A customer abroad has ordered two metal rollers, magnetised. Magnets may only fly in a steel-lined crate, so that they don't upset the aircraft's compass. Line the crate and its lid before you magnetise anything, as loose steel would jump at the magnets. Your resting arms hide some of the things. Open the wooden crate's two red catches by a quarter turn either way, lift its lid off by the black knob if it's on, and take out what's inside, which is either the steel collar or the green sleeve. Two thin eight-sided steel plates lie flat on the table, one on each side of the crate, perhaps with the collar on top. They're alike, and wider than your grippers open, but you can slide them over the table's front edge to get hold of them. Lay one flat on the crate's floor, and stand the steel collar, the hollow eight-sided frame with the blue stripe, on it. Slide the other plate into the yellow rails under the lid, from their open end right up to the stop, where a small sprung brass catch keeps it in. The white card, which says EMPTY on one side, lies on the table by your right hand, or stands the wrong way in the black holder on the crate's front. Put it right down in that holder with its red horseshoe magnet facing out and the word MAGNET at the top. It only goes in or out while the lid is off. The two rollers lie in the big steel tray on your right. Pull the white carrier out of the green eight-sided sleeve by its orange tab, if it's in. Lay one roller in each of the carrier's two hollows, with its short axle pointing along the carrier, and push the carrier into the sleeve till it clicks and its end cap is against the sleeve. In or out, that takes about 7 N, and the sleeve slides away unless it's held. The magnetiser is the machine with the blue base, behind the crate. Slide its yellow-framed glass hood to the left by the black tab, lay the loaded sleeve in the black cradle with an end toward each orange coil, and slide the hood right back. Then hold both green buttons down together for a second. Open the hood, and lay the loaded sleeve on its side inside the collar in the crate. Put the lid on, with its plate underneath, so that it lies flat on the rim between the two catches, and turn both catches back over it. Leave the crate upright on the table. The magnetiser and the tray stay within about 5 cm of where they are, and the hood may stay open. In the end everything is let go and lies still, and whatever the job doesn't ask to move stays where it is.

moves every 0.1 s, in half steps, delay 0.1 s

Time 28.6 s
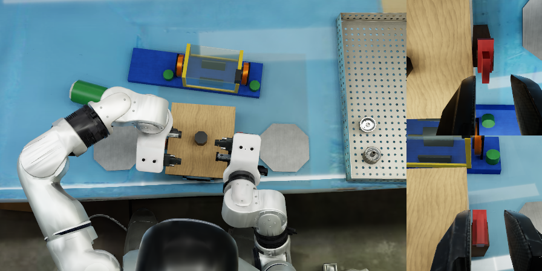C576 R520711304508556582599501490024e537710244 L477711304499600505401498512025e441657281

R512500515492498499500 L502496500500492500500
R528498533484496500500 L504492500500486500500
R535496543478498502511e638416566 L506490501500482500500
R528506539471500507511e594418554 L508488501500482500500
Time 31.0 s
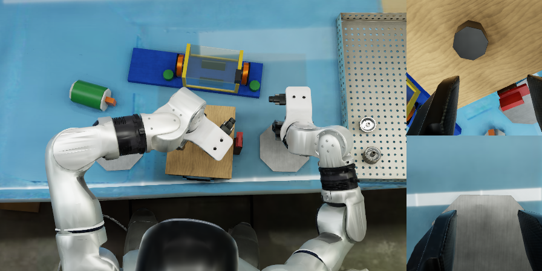C576 R546726314499591541600501499044e561686259 L494708301498600499446498416050e455651284

L521490508504454500500
L513490509504470500500
L511492509504472500500
L513492511504472500500
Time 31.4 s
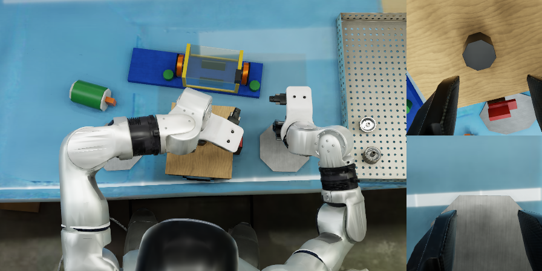C576 R546726314499591541600501499044e561686259 L497708301499600497465497406050e460651284

L515492508504472500500
L513492509504470500500
L515492508504468500500
L515492508504470500500
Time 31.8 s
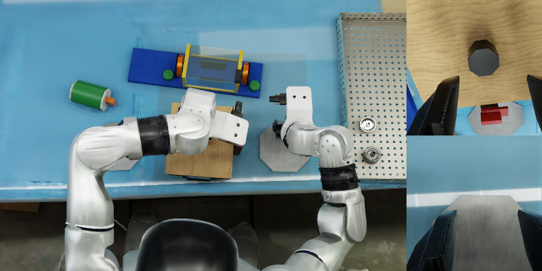C576 R546726314499591541600502499044e561686259 L500707301500600497482496402050e463652285

L507494509504482500500
L501494510504492500500
L499496508
L499496508
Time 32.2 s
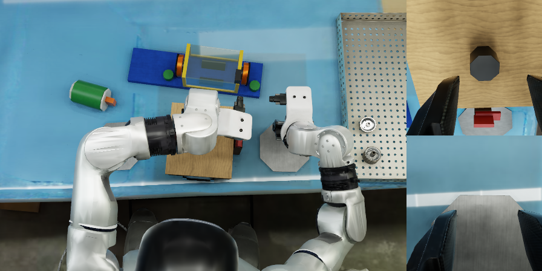C576 R546726314499591541600502499044e561686259 L501707301500600496489497401050e465652285

L499496508
L499496508
L499496508
L499498506
L498498504
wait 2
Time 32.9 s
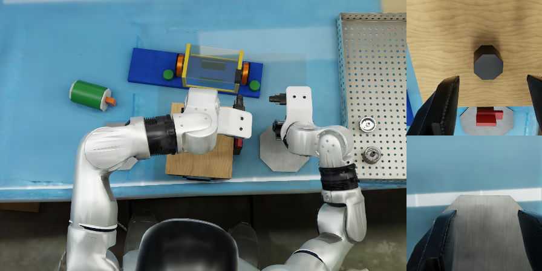C576 R546726314499591541600502499044e561686259 L501707302500600498490498401050e465652285

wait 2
L498516500
L498530502
L498536500500498500500
L502524498
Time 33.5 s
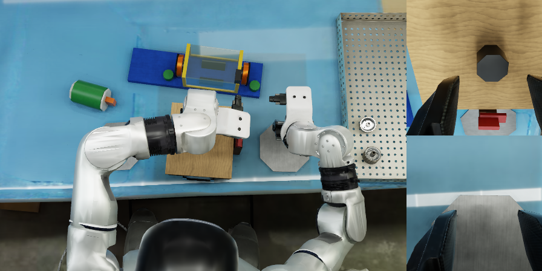C576 R546726314499591541600502499044e561686259 L500710302500600499490499400050e465654285

L502518498
L502520496
L502522496
L504520496
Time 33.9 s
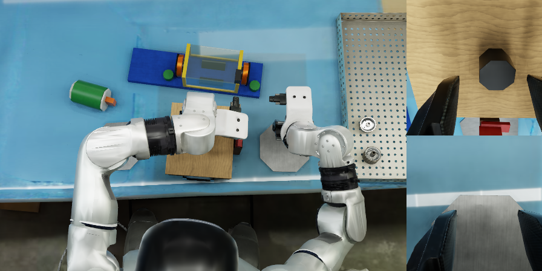C576 R546726314499591541600502499044e561686259 L500713303500600499491499400050e465657285

L504520496
L504520496
L504516496
L504510498
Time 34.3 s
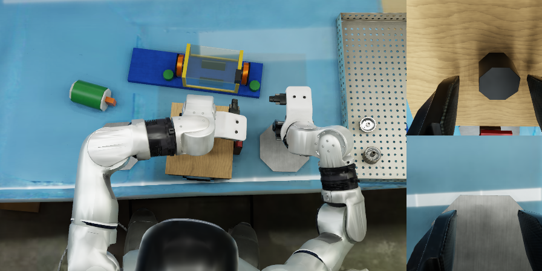C576 R546726314499591541600502499044e561686259 L499716303499600499491499400050e465659286

L504504498
L506504495
L503504494
L504504496
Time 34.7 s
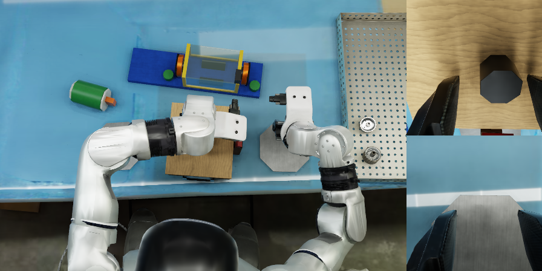C576 R546726314499591541600502499044e561686259 L500716303499600500491500400050e465659286

L502502498
L502502498
L502502498
hold
L502500498500498500460
L500500498500498500460
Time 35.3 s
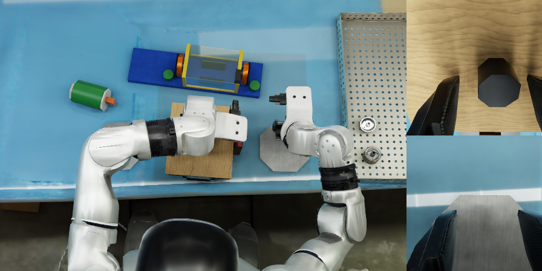C576 R546726314499591541600502499044e561686259 L500717302500600499491499400042e465659286

L500500500500498502465
L498500500500500502475
L498500500500500502475
L498500500500500500475
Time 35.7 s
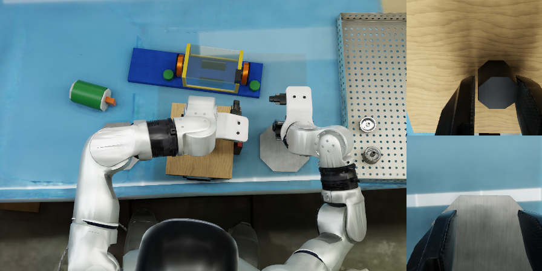C576 R546726314499591541600502499044e560686260 L500717302500600499491499400026e465659286

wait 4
R500520522 L498476500
R499540544 L500454500
R506552540 L502438502502502498490
R510556521497500494500 L502436502
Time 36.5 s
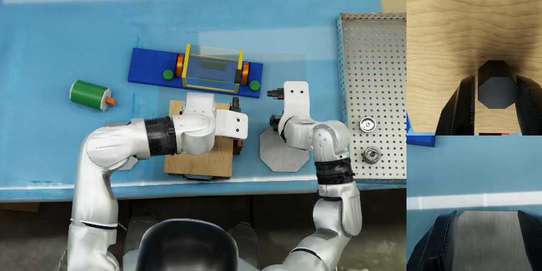C576 R545730319497591541600504499044e559686262 L500712303500600499492499400026e464656285

R507542507 L505438508511510489490
R504528504 L508440515520516482490
R500518502 L510444519526520475490
R498518500 L516446522527522473490
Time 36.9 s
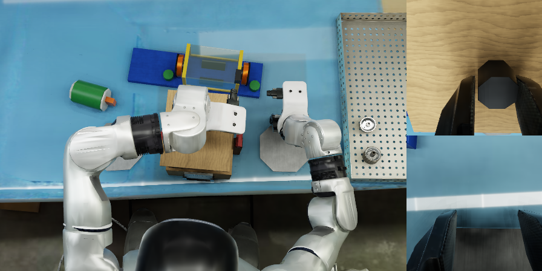C576 R546736320498591541600502499044e557686263 L499701305508599507487508401026e459650284

R498514498 L516460516522518480490
R500508498 L516468518522518480490
R500506496 L516472518524518479490
R500508496 L512474519522514482490
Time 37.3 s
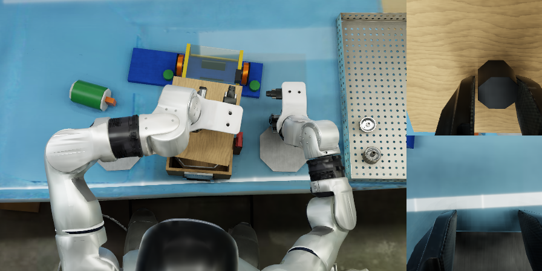C576 R546737321498591541600502499044e557687263 L500696308519597517480521404026e453649283

R500506496 L516478516522516482490
R500506496 L514484519522516480490
R500506496 L512484521524516479490
R500506496 L516484520524518479490
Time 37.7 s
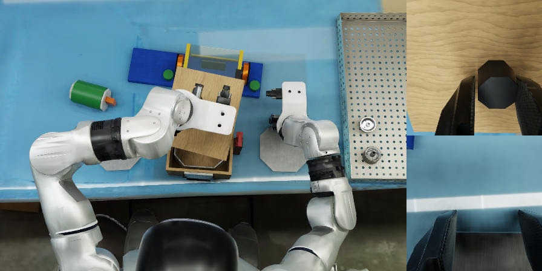C576 R546737321498591542600502499044e557687263 L500695311530592525476533409026e447651282

R500506496 L516482520526518479490
R500506496 L516484520524518477490
R500506496 L514484515518512484490
R500506496 L515484508511508491490
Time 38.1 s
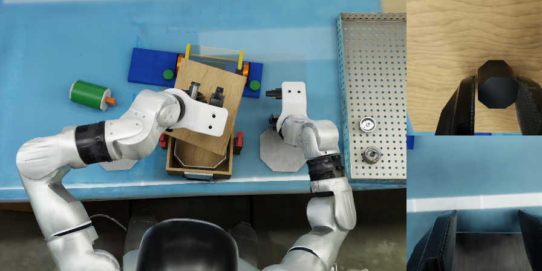C576 R546737321499591542600502499044e557687263 L501695314541585532473545415026e442654281

R500506496 L513484505508504495490
R500506496 L508488503506502495490
R500506496 L508488503506502495490
R499506494 L508488503506502495490
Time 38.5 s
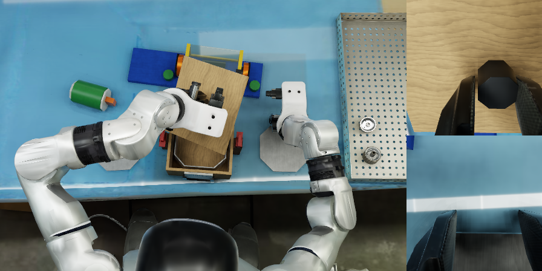C576 R546737321499591542600502500044e556687263 L501694314544584533472548417026e441655281

R499506494 L504492504
R498506496 L502494502
R500506496
R499506494
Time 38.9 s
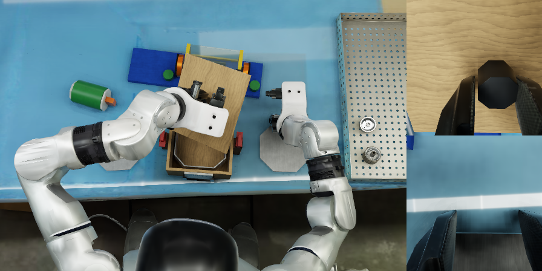C576 R546737321499591542600502499044e557687263 L502693314545582534472550418026e441655281

R498506480
R498504464
R497500452
R497498448
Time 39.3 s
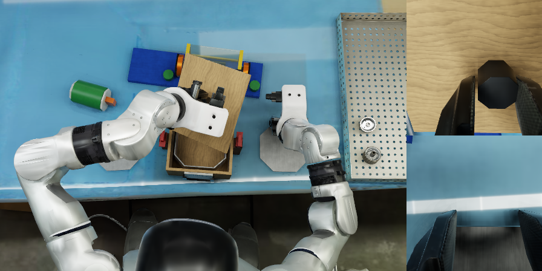C576 R546737317500590543600501498044e558689260 L502693314545582534472550418026e441655281

R497502450
R497500452
R497498452
R497500452
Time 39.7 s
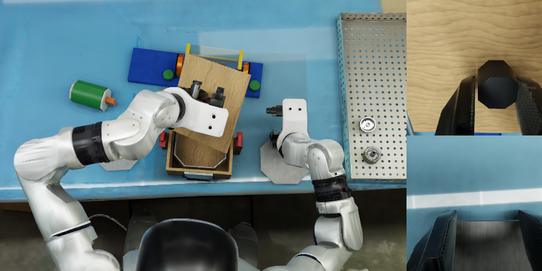C576 R546737311499591542600501499044e561692254 L502693314545582534472550418026e441655281

R497500456
R498500462
R497498468
R498498478
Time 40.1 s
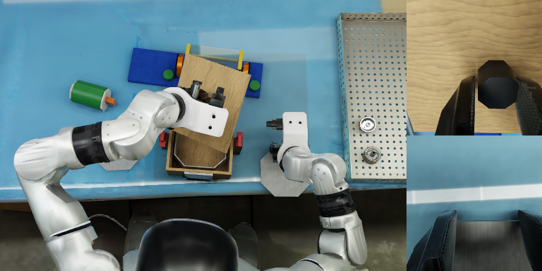C576 R546737304499591542600501499044e563694248 L502693314545582534472550418026e441655281

R500498482
R500498482
R500498480
R502498480
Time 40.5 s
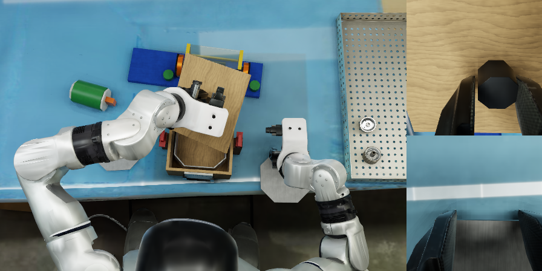C576 R545737300499591541600501500045e564694246 L502693314545582534472550418026e441655281

R502498482
R501498488
R501498494
R502500496
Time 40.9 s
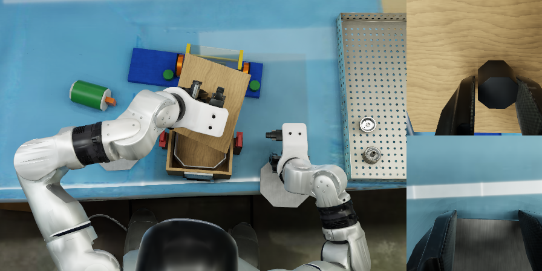C576 R545737298499591541600502500045e564695244 L502693314545582534472550418026e441655281

R502500496
R500500500
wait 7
R499486506510496501500
R497474512522494502500
R499456514534492500500
R506444515542496500500
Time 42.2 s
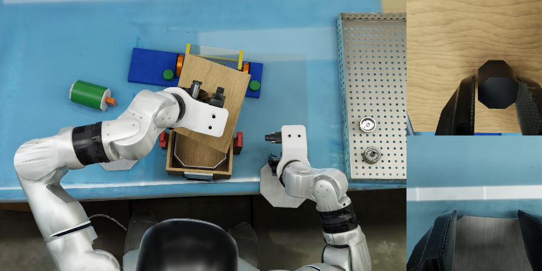C576 R544735298495588548600503503045e565695239 L502693314545582534472550418026e441655281

R499438486537506510495
R490436459531514523495
R482434444527518531491
R482434446528518533493
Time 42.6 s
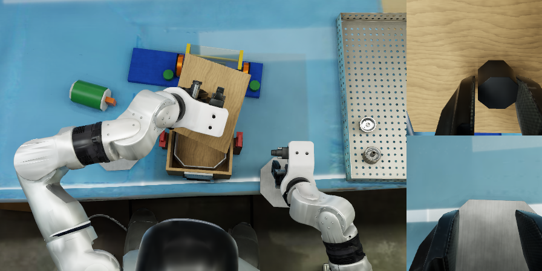C576 R544729292491580560599512499039e566696228 L502693314545582534472550418026e441655281

R489448469522512522500
R489456473520512522495
R490466463521514528495
R491476457522518534500
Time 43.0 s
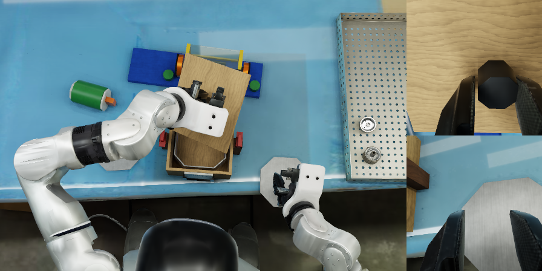C576 R541721284484571569595529492031e562696213 L502693314545582534472550418026e441655281

R501478468523520530500
R503486474523520530500
R503494474521518530500
R503498474521518530500
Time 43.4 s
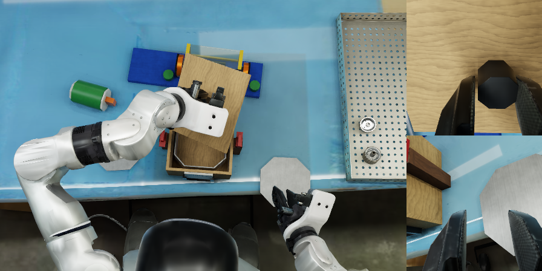C576 R540719277479557579584552485030e550697199 L502693314545582534472550418026e441655281

R501500472519518530500
R503504470517518532500
R503504470517518532500
R501506470518518534500
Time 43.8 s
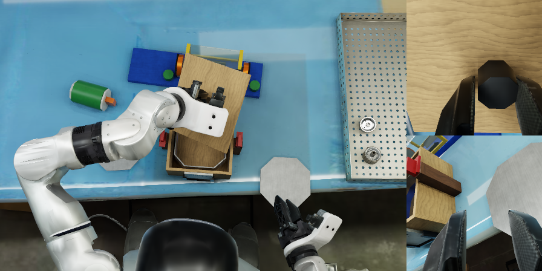C576 R541719272479543588569570482030e536695191 L502693314545582534472550418026e441655281

R497506468518518534500
R496506466518518534500
R496506466518518534500e466478485
R497510468518516536500e473482491
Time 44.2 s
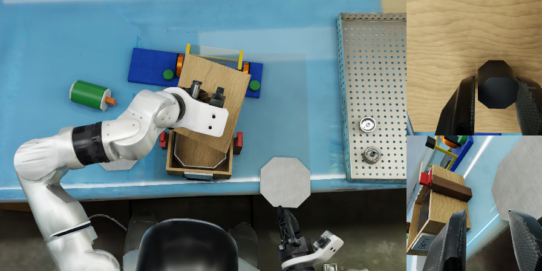C576 R541720267483529594551585484030e527693189 L502693314545582534472550418026e441655281

R499512472518518536500
R502520480518520538500
R505528485516520539500
R508538495516518537500
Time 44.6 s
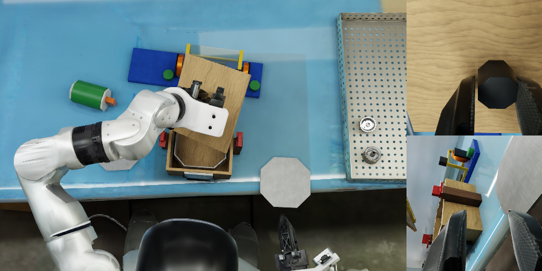C576 R542724264490513599527596490030e524694190 L502693314545582534472550418026e441655281

R508540499513516533500
R506538499509514525500
R506532497506510521500
R504526498504508518500
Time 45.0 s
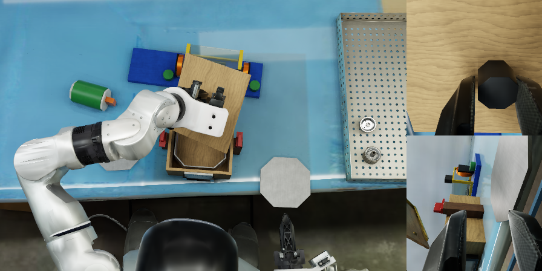C576 R544729265496504600512599496030e524698193 L502693314545582534472550418026e441655281

R502522498503506514500
R500518496503506512500
R502516496503506510500
R502516496503506510500
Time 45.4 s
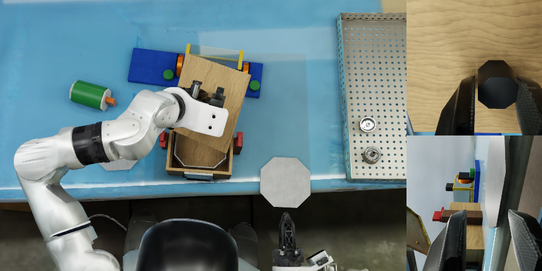C576 R545733266500501600504600499030e525701196 L502693314545582534472550418026e441655281

R500516498503506510500
R500512496501504508500
R497508492
R497502492
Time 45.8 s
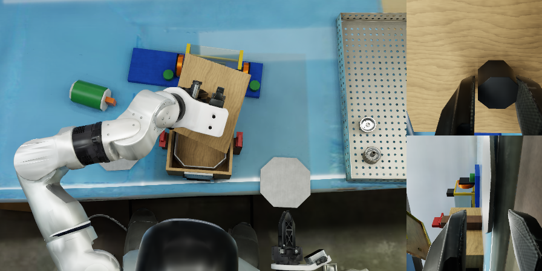C576 R546735267503499600499600501030e525702198 L502693314545582534472550418026e441655281

R495500492
R495500494
R495500494
R495500494
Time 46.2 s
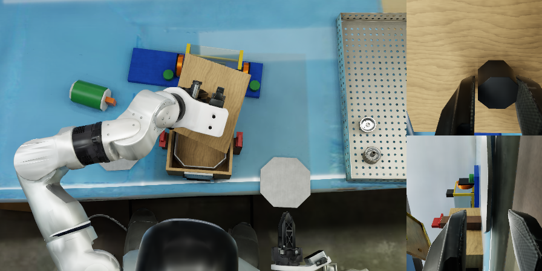C576 R546735266503499600498600501030e525702197 L502693314545582534472550418026e441655281

R496498496
R498498500
hold
hold
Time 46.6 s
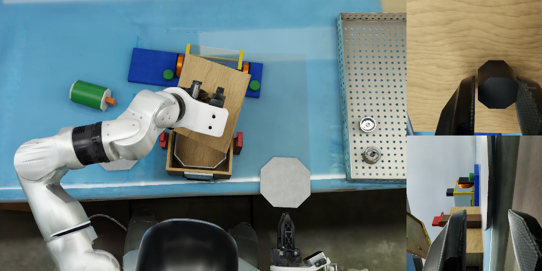C576 R546735266503499600498600501030e525702197 L502693314545582534472550418026e441655281

hold
R499500514
R499500524500502500500
R499500528
R500500518
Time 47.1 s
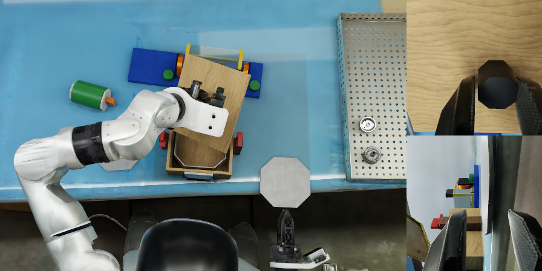C576 R546735268503500600498600501030e525703198 L502693314545582534472550418026e441655281

R500500516500502500500
R500500518
R500498520502504500500
R500500518
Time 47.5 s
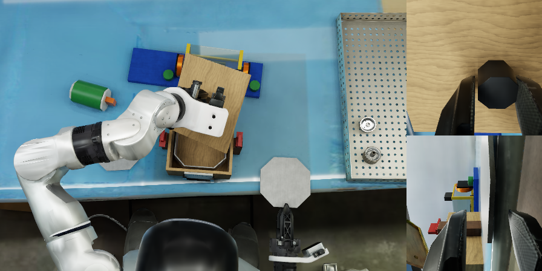C576 R546736271505500600498600500030e524704200 L502693314545582534472550418026e441655281

R498500518
R498500516
R497500510
R499500506
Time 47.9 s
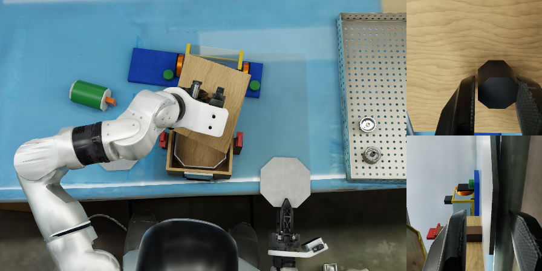C576 R546736274506499600498600501030e524705201 L502693314545582534472550418026e441655281

R498498504
R498498504
R498498504
R498498504
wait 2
R498500500500502500470
R498500500500502500470
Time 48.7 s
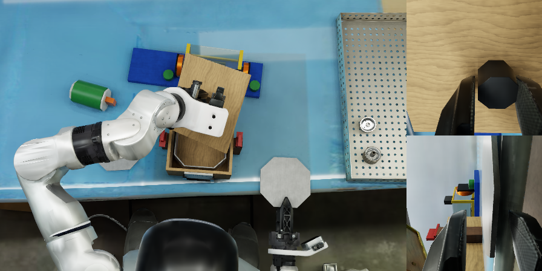C576 R546735274506499600498600501022e524705201 L502693314545582534472550418026e441655281

R500500500500500500485
R500496500
R500496500
R500496500
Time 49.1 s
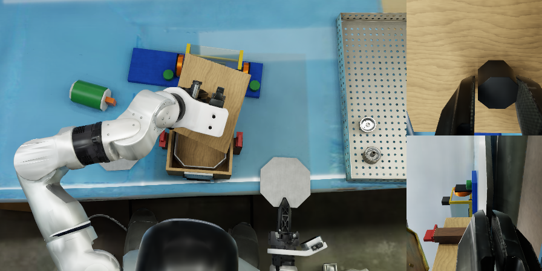C576 R546736274506500600498600500003e523705201 L502693314545582534472550418026e441655281

hold
hold
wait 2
R500472500 L504498504495492486490
R500444502 L509496507489484475490
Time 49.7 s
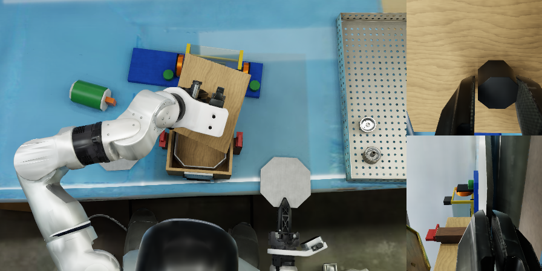C576 R545735274506501600499600499003e523704201 L502693314546582534473550417026e440656281

R501424508503496492497 L511492509486478465490
R501422514508492485497 L511488511488476463490
R502436518509486475497 L513488509488476461490
R504444520509482469497 L513486511488476461490
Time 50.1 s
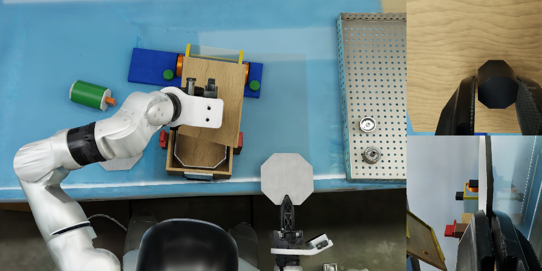C576 R545725275502499600504600501003e523702198 L504693316556575535493546412026e439661280

R504448522508480463497 L515484508488478461490
R502450520508480463497 L517484508488478463490
R502450520510482463497 L517484508488478461490
R504450520510482463497 L515484508488478461490
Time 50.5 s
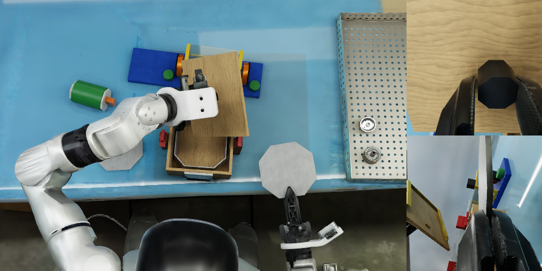C576 R545716279485495599526596509003e530703198 L506692318567563539519537409026e437668279

R506448521510482463497 L515484506488478461490
R506450521508482461497 L517482506488480461490
R506450521510482461497 L519480506488480461490
R506450519510482463497 L517480506488480459490
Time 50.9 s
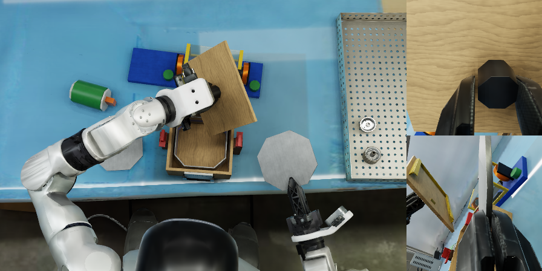C576 R544708283470495595545587519003e539702200 L508691320573551546540524411026e437676278

R508450519510482463497 L517482506488480459490e513552489
R510448521510484463497 L515482506490480459490e515554486
R510446521512484463497 L517480504490480461490
R510444521512484465497 L513478505492480461490
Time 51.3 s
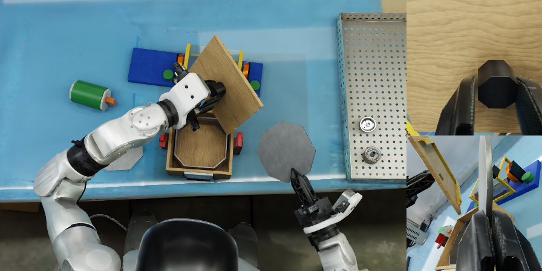C576 R544702286457499590558576528003e548701203 L510691322575540553554508416026e439684275

R512444521512484465497 L516478502490482461490
R512442523514484464497 L516480502490482461490
R514442523514484464497 L518480502490482459490
R516444522515486466497 L516482502490480459490
